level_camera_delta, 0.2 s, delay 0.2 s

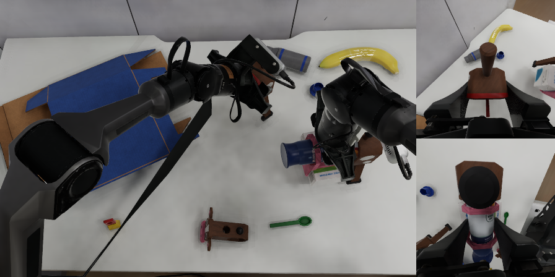R 190 705 282, 8 100 5, 16 4 -99, 49. L 61 718 440, 52 74 43, 62 2 -78, 62. Camera 851, -5 92 40, 100 5 0

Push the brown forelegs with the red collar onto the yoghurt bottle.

R512502498498501495456 L496489421497525508459
